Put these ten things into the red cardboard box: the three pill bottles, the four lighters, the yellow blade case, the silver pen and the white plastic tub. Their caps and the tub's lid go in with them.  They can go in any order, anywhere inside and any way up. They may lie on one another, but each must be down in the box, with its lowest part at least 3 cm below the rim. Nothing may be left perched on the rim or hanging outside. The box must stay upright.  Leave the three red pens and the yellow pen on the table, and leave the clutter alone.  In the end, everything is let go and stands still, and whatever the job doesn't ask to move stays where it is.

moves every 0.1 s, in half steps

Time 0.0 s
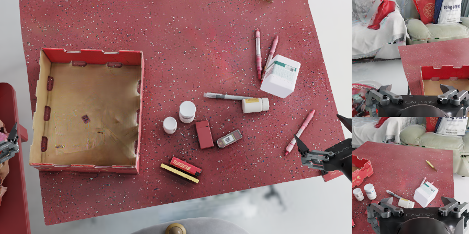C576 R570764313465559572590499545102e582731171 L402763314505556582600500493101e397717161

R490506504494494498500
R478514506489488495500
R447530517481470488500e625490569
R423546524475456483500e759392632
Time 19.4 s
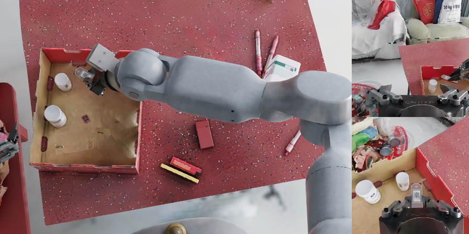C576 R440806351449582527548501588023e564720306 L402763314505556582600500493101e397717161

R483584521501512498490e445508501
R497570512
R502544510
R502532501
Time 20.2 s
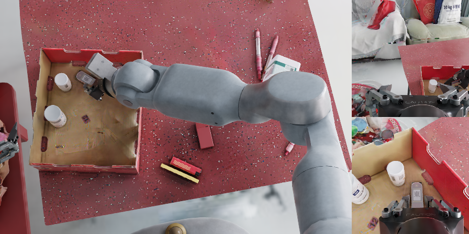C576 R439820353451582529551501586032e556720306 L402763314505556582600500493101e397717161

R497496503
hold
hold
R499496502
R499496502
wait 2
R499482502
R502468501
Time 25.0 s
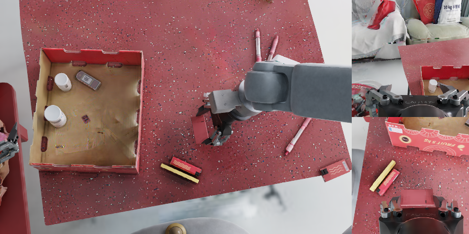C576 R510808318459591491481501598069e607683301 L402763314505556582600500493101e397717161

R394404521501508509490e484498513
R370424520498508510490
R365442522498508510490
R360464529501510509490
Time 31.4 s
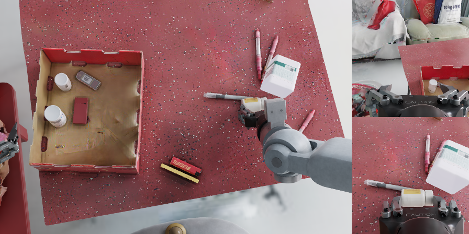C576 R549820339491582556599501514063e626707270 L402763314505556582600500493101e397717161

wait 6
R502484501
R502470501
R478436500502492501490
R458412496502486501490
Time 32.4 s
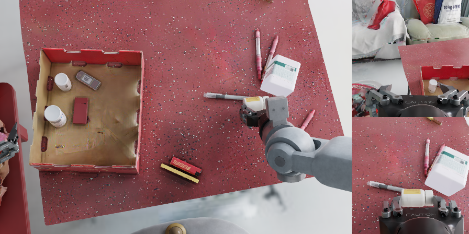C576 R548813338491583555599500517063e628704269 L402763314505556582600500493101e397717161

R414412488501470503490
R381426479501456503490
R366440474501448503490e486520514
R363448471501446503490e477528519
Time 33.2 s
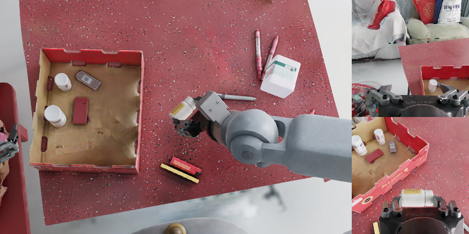C576 R497793326457583535564501577063e617709282 L402763314505556582600500493101e397717161

R366482474501446503490
R367486475502448501490
R367494475502448501490e403490587
R367500477502446501490e391478591
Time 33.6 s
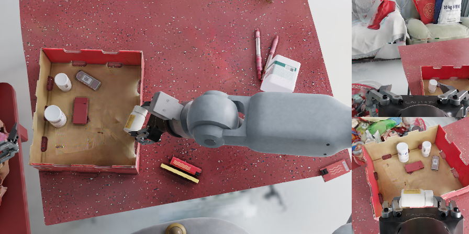C576 R470791318445582515529502596063e600710297 L402763314505556582600500493101e397717161

R371514481503446499490
R371524481503448499490
R380544482503452499490
R387560486503454499490
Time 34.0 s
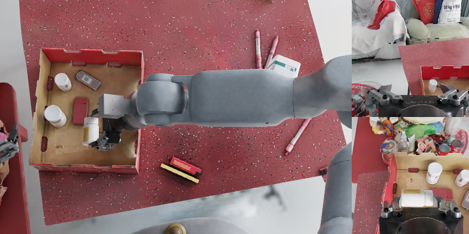C576 R443797311443582494491501600063e575707310 L402763314505556582600500493101e397717161

R415580491501466498490e373498525
R438588498501476498490e394512506
R472584506502488496490
R486574503501496498490
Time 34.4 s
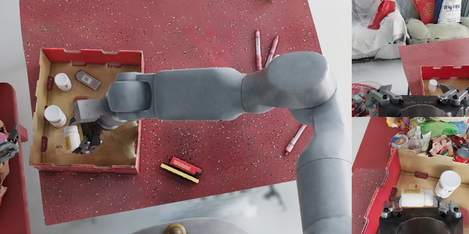C576 R432813310445582486476501597063e556709312 L402763314505556582600500493101e397717161

R498552499
R498532495
R496512498500500500514
R496504494500498500511
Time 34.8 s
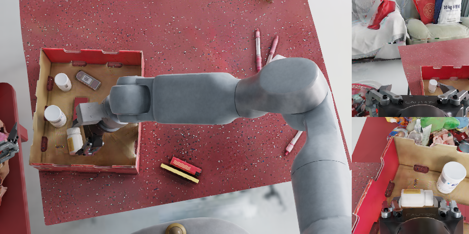C576 R432819311445582486476501597068e553712311 L402763314505556582600500493101e397717161

R495500496500498500509
R495500496e502510494
R497500497e502510494
R498500495
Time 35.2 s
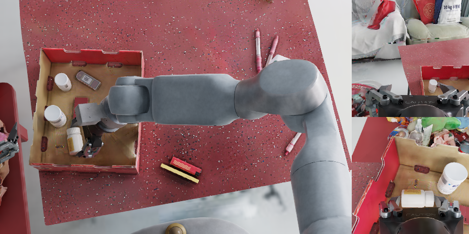C576 R432819310445583486476500597073e553713310 L402763314505556582600500493101e397717161

hold
R497498497
R497498497
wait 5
R501484498
R501470498
R516432502
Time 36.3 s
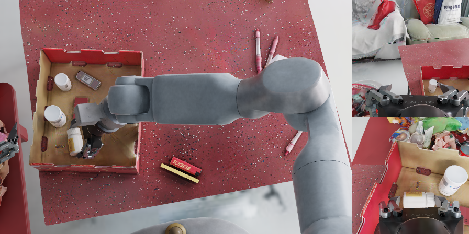C576 R433815309446583485475501597073e556711311 L402763314505556582600500493101e397717161

R532404502
R569402501503498497500
R597414491502496494500
R622440488502496494500
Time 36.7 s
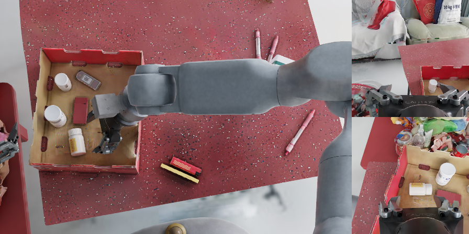C576 R449798309448584486475501597073e573700313 L402763314505556582600500493101e397717161

R629456482502494494500
R638476481501496492500
R634482484503496493500
R637492483503496493493
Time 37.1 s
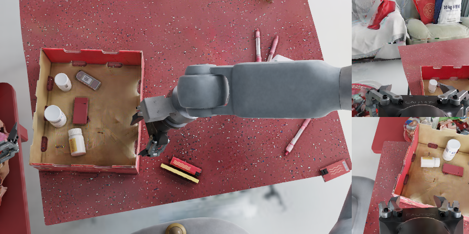C576 R477794307453587486472501596073e595690307 L402763314505556582600500493101e397717161

R637496483501496492493
R638502486501496492491
R637506488503496493495
R638510486503498493494
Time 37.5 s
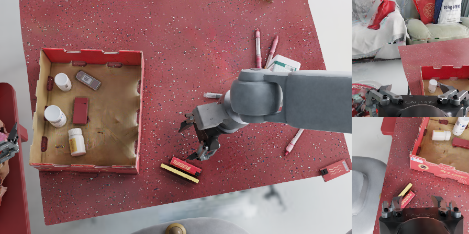C576 R505795304458590486470501595064e614682295 L402763314505556582600500493101e397717161

R638512486501498492500
R638516486501498492494
R636518490503498493500e572492404
R635520487503498493494e566498399
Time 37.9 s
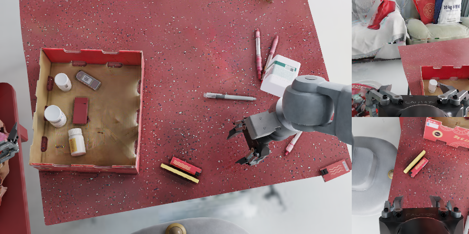C576 R534798301464592487467500594057e628678278 L402763314505556582600500493101e397717161

R634522486501498492500
R635524487501498492500
R638526490503500493500
R639528493503500493500
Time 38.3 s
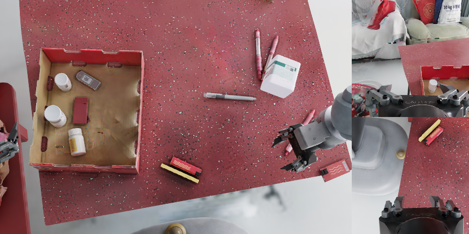C576 R561803298469594488464501593055e637676260 L402763314505556582600500493101e397717161

R640528491502500490500
R638530492502500490500
R635532489503498493500
R617530490503500493500
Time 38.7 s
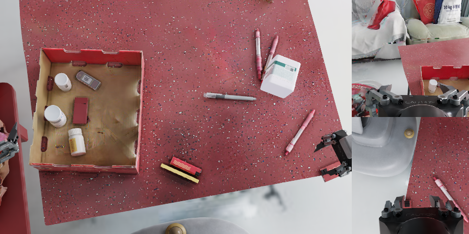C576 R587809296474596489463500593055e640674249 L402763314505556582600500493101e397717161

R599524491500502494500
R563516494
R545512495502500496500
R520506498
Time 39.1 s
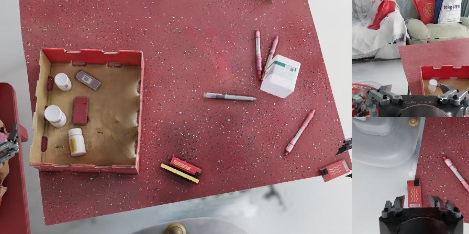C576 R599812296477597490462501593055e641674246 L402763314505556582600500493101e397717161

R507502499
hold
hold
R500516496500498500500
R497530492500496500500
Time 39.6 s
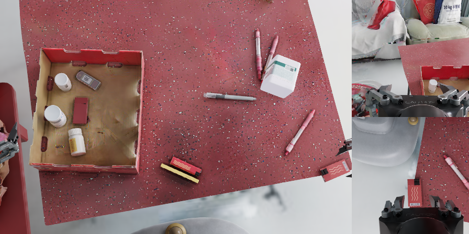C576 R599814295477597490462500592055e641674247 L402763314505556582600500493101e397717161

R494542489
R493546491
R495536491
R499522493
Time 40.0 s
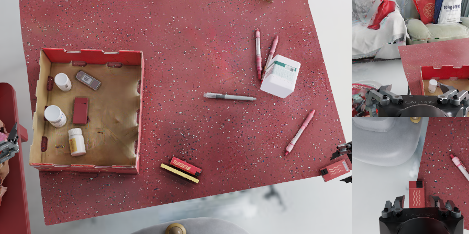C576 R598821294477597490461500592054e639675253 L402763314505556582600500493101e397717161

R499510497498500499466
R501504498498500499466
R500502500500500500475
R500502500500500500487
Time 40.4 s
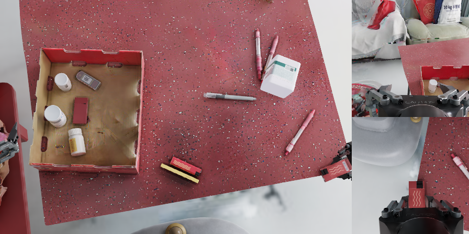C576 R597822294477597489461501592034e639675254 L402763314505556582600500493101e397717161

R501502498500500500487
R501502498500500500487
R500486500
R498470499
R462446519502504501490
R425434534502506501490
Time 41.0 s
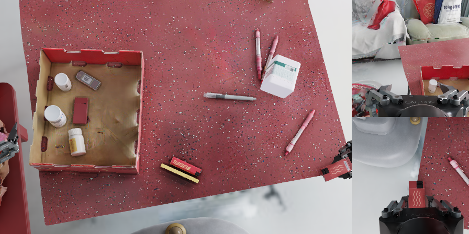C576 R594815295478597489463502593034e640674251 L402763314505556582600500493101e397717161

R387434548503506503490
R373444549501508503490
R363452549501508503490
R365456550502508501490
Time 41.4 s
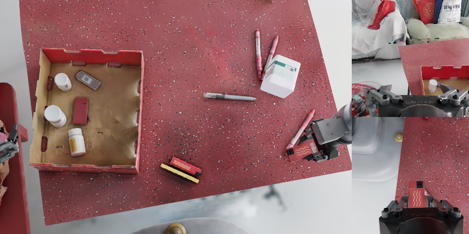C576 R570805304477597491471502596034e637676260 L402763314505556582600500493101e397717161

R365460550502506501490
R364464552501506503490e463532580
R366468552501508503490e456540579
R364474545501510503490
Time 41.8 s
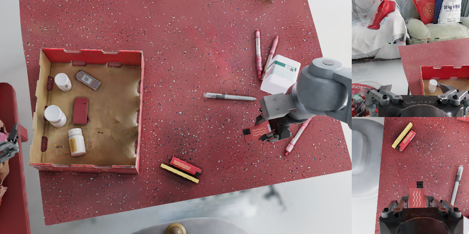C576 R543798314476597493477502597034e628681277 L402763314505556582600500493101e397717161

R367476549502510501490
R369476550500510500490
R368478551500510500490
R367480553502510501490
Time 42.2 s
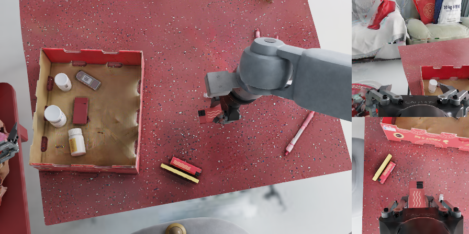C576 R515794323475597494485502599034e612684296 L402763314505556582600500493101e397717161

R367484553502510501490
R378486564503510497490
R378490564503510497490
R377494562503510497490e357460558
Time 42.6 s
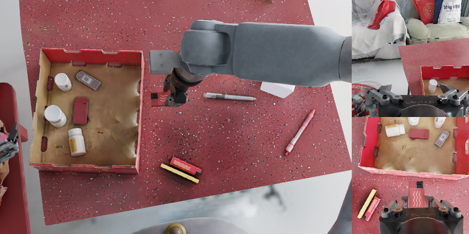C576 R488791333474597496493503600034e585676313 L402763314505556582600500493101e397717161

R375500561503510497490e357474542
R375504565504512500490
R387534559503512499490
R398562548503510499490e374542506
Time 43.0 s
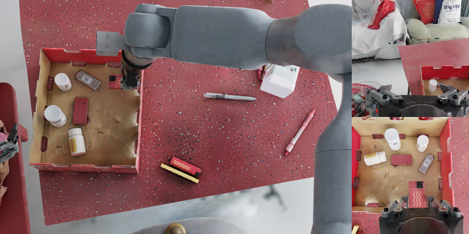C576 R463795344475597499500501600034e559677319 L402763314505556582600500493101e397717161

R444592525e410554497
R489608517
R511604509
R502582501
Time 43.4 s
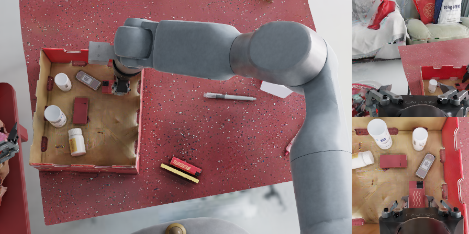C576 R458815346475597500502501600034e547688318 L402763314505556582600500493101e397717161

R499550502
R504534502
R499514502500500500514
R500506500500500500511
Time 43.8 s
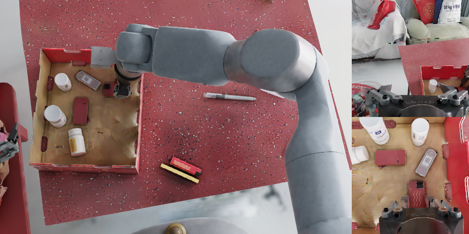C576 R459820346475597500502501600039e545693317 L402763314505556582600500493101e397717161

R498500499500500500508
hold
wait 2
R500486500
R500472500
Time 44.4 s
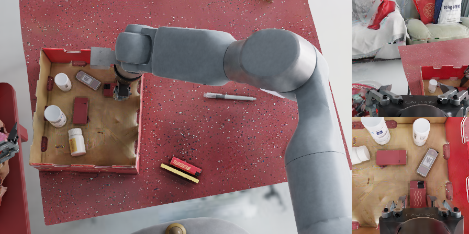C576 R459819345475597500502501600044e546691317 L402763314505556582600500493101e397717161

R506432502
R514404504
R538388503500500504500
R562390497500500506500
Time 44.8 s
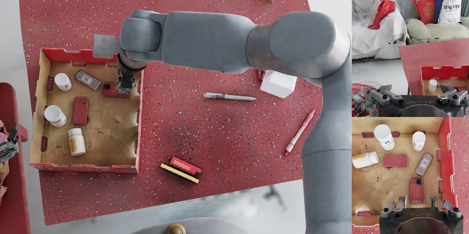C576 R465801346474597500502501600044e556679319 L402763314505556582600500493101e397717161

R599420496501502507500
R612444490501500509500e615428483
R630480485500500506492e611444472
R633498488500500506492
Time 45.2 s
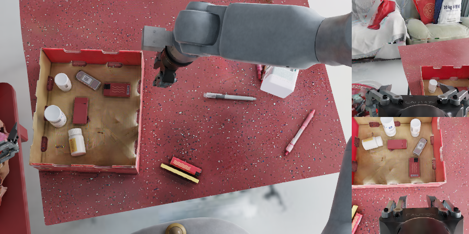C576 R488792345468595501503500600040e580668315 L402763314505556582600500493101e397717161

R634520486500502506489
R633528488500502506494
R627538486499502508493
R628544490499504508500
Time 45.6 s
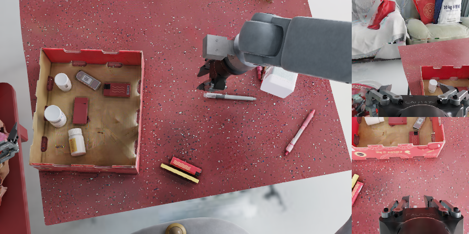C576 R514798344463593501504500600031e599668306 L402763314505556582600500493101e397717161

R624554489498504506500
R619558491498502504500e571540449
R598552493500502504500e557542457
R578546495500504506500
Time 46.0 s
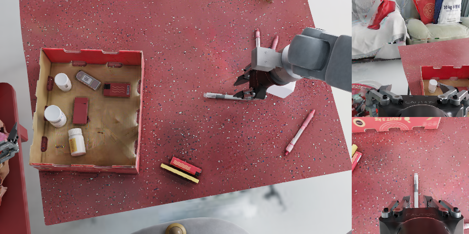C576 R535809342459591502505501600029e612674298 L402763314505556582600500493101e397717161

R546532498
R533526499
R513510499
R507504499
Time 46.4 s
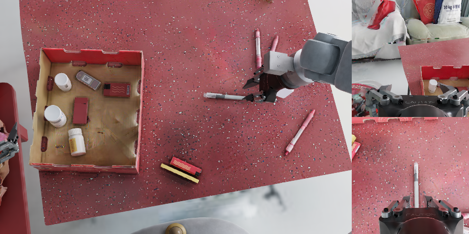C576 R540813342458591501505501600029e613676297 L402763314505556582600500493101e397717161

hold
hold
R496514500
R488528502
R480538500
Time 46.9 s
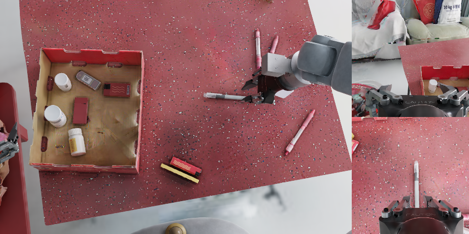C576 R539816342459591501505501600029e611678298 L402763314505556582600500493101e397717161

R480540502
R484530502
R488520502
R494508504
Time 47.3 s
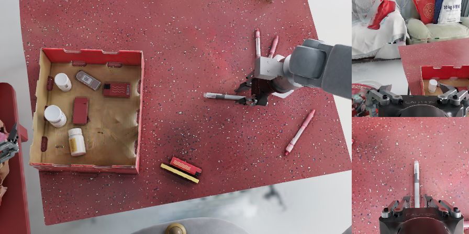C576 R536822342459591501505501600029e608682301 L402763314505556582600500493101e397717161

R497504501e503510497
R497502501500502500471e504508495
R500502500500502500471
R499500502500500500482
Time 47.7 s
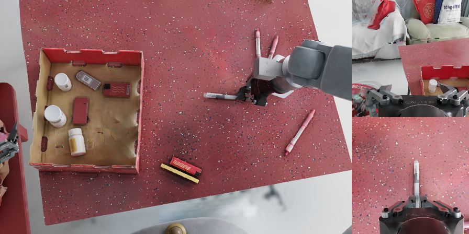C576 R536822342459591502506501600009e608683300 L402763314505556582600500493101e397717161

R497498501500500500492
R497498501500500500492
R497498501500500500492
R497482501
R497466501
R475432503
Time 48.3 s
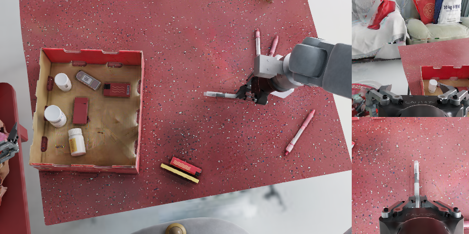C576 R536818342460591501506501600009e609681300 L402763314505556582600500493101e397717161

R452410500
R407404500e506476496
R380412498501498503492e487492510
R360426492500496504492
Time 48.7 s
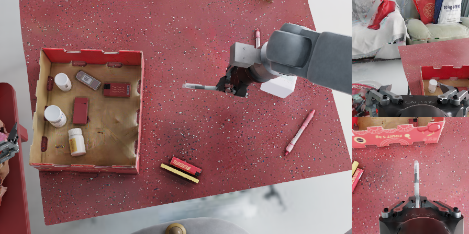C576 R519801342460592501506501600009e608676301 L402763314505556582600500493101e397717161

R358436493500494504492
R359446496
R358452497
R355462494
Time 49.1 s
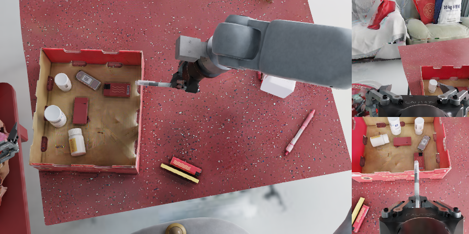C576 R490791341459591501505501600009e594676309 L402763314505556582600500493101e397717161

R354472496502496501492
R357492495
R356506498
R366538499
